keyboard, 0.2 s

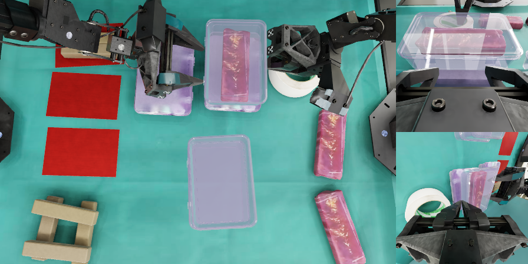R 155 590 257, -57 82 4, -82 -57 5, 0. L 17 596 262, 91 41 -3, -3 -1 -100, 65. Camera 680, 3 98 21, 100 -3 0

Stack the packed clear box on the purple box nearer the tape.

R> f1 L> d1
